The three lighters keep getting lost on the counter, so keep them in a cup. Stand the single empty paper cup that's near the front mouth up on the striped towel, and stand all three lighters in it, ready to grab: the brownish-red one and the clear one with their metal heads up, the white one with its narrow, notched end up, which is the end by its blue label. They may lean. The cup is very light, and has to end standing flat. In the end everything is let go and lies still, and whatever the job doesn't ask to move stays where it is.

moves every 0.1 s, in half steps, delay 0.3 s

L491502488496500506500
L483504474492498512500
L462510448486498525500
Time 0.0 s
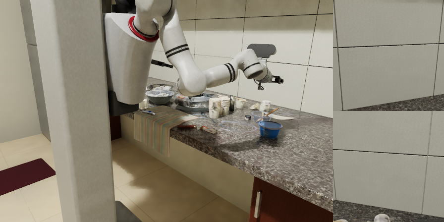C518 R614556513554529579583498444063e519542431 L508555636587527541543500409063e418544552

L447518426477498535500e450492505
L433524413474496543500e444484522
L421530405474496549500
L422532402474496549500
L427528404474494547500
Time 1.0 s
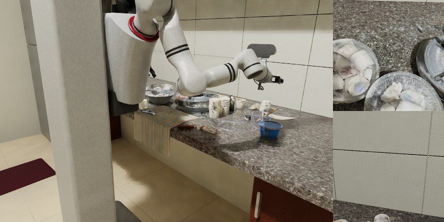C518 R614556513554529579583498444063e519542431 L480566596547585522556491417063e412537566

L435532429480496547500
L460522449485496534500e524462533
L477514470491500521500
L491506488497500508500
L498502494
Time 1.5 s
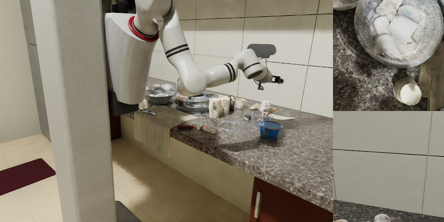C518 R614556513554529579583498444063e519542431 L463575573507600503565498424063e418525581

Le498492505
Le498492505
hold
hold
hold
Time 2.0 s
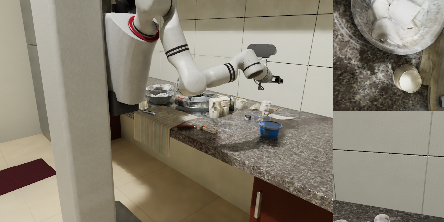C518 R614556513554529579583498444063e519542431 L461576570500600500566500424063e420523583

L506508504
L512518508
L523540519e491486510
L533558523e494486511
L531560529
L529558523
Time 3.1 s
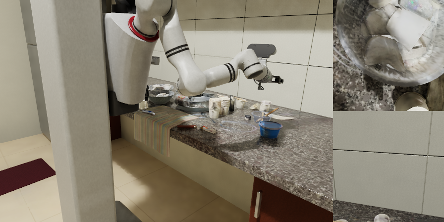C518 R614556513554529579583498444063e519542431 L470593576501600501565500424063e419523583

L499504498500500500494
L499502498500500500494
L499502498500500500494
L499502498500500500494
L499502498500500500494
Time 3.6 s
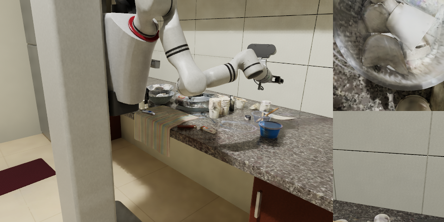C518 R614556513554529579583498444063e519542431 L470596577500600500565501424054e419524582

L501502497500500500494
L501502497499500498494
L500500500499500498494
L500500500498500501494
L500500500498498501495
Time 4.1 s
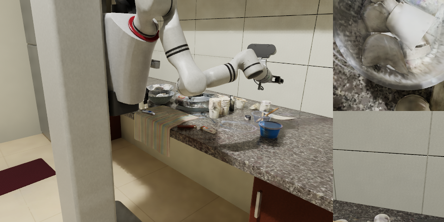C518 R614556513554529579583498444063e519542431 L470597576500600501565501424044e419524581

L500500500500498500495
L500500500500500500507
hold
R486500501500494500467 L500490500
R471502503500488500467 L500482500
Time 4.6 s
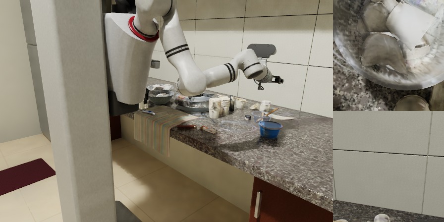C518 R614556513554529579583498444063e519542431 L470597576500600500565500424043e419524581

R437504504501476502479 L504458499489500489500
R410506506500466504500 L506440493479500480500
R391506507500458504500 L512432487467498472500
R384506507501456502500 L519426473458498465500
R378510508503454503500 L528428461453496463500
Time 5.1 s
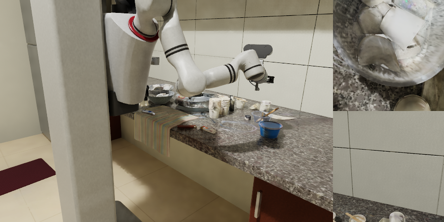C518 R604556514542529586590499456031e518542428 L471590575505600494564492424043e416523582

R374510509504452505500 L534434450452496461500
R376510508504454505500 L546438437449496458500
R378508508505456502500 L552442425448498456500
R376508508506454504500 L557448421449498458500
R375510511508450503500 L559454421450498460500
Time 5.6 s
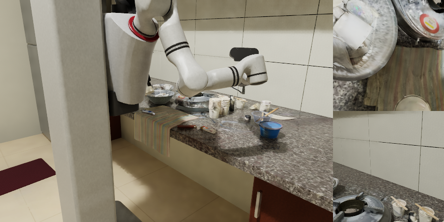C518 R572558517503528596600501497031e519540423 L478572565537583457553444437043e404523579

R379510510510450503500 L561462422449498458500
R381510509510450504500 L561468422449498458500
R390510510510452504500 L554476429451498464500
R398508508510454504500 L547480434456500466500
R429504507508468503500 L533486454469500476500
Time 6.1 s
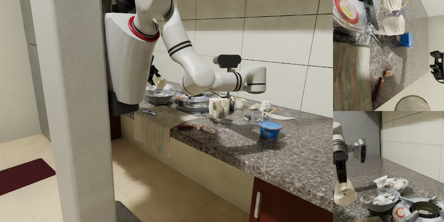C518 R540562519461521590592502540031e523539427 L493560545561536429522407471043e406535567

R457502506505480502500 L520490470480500487500
R482502503503492501500 L511494489491500493500
R492500501 L505496496
hold
hold
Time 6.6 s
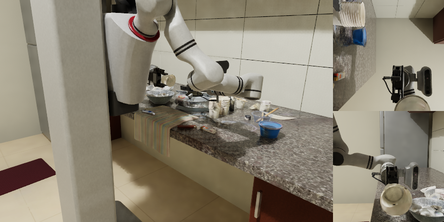C518 R521564521436514576576500565031e529538435 L502557533565501424501400499043e415542557

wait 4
R493494509503500503500
R486486519507500506500
R472476537513500510500
R462468552516500513500
R462474550513500510500
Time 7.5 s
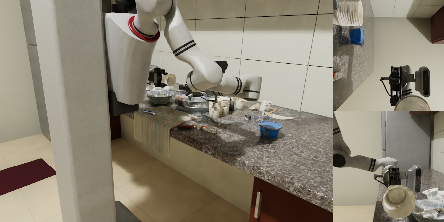C518 R520563522435512575576500565031e528539436 L502557532565500424500400500043e416542557

R466484544507500506500
R475494529503500501494
R486498519502500499494
R495500509500500500488e507496495
R499500503500500500488e510496492
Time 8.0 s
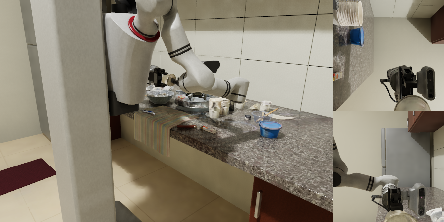C518 R511558532435500576576500565030e523542442 L502557532565500424500400500043e416542557

R506500500500500500488
R504500499500500500491
R502500499499500498493
R502500499499500498495
R502500499500500500495
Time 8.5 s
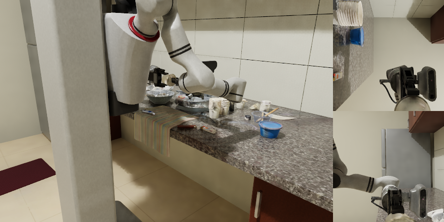C518 R510558534435500576576501565011e523542442 L502557532565500424500400500043e416542557

R502502499500500500495
R502500499500500500495
R502500499500500500504
hold
L500502500500500500521
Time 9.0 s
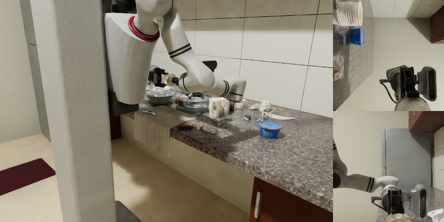C518 R510558534435500576576501565006e523542442 L502557532565500424500400500043e416542557

L500502500500500500521
L499502498500500500513
L499500498
hold
hold
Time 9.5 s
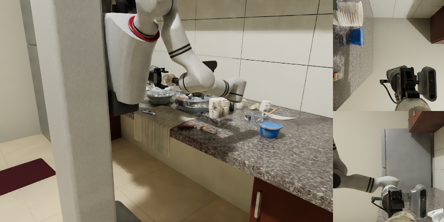C518 R510558534435500576576501565004e523542442 L502557533565500424500400500061e416542557

R503500497 L492502507
R506500493 L484502515
R513502488490500496500 L469498536
R517504484479500491500 L456494552
R523520489457504478500 L441486573
R523532493439506471500 L428478585
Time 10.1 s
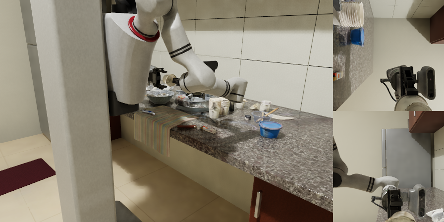C518 R511558533434501576576501566004e524541441 L500557535565500424500400500062e415541559

R528544506431510463500e565456480 L427472587
R530556516425512459500e589440523 L430468584
R531558524428514455500 L449474561
R530558531433514456500 L468482539
R527558535432514454500 L485492517
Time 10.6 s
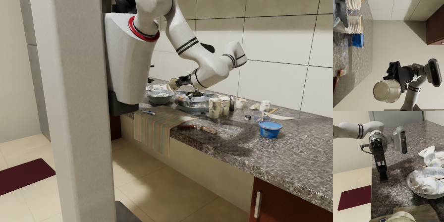C518 R515565532444551565581519555004e533534438 L484553554566500424500400500062e412533571

R524558538433516451500 L495498504
R513552538441516455500 Le493490509
R507548534450514460500 Le493488509
R501534523468508474500 L497500503
R493520516483502485500
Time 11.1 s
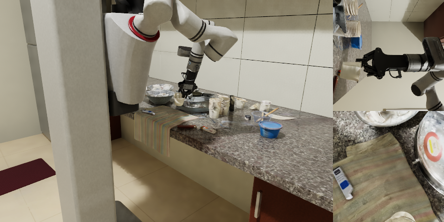C518 R523582539482596521596512526004e544517470 L478549561565499424499400500062e413527578

R497510508493502494500
R493502505
hold
hold
hold
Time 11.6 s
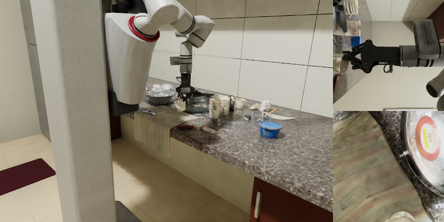C518 R524589543500600500598500518004e532508492 L478549561565500424500400500062e412526579

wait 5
R500506500
R500512500
R501522497
R501530497
R501526497
R499516498
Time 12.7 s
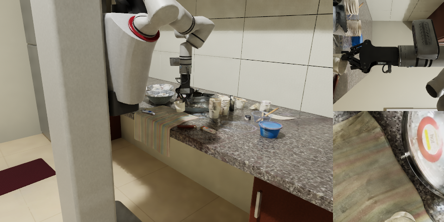C518 R524590543499600500598501518004e531509492 L478549561565500424500400500062e412526579

R502508499499498498521
R501504497499498498521e507488501
R502502499500500500514e509488501
R503496503
R504498500
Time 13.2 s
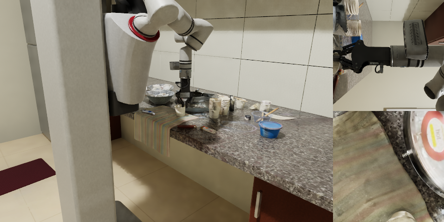C518 R524595543500600500598500519016e530510491 L478550561565500424500400500062e411526579

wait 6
R502492499 L513504488510500498495
R502484499 L523510478521502494495
R507470486501484502500 L551520454541504484494
R515460473500468506500 L571532435558506479494
R536466445500454511500 L582542424566508476494
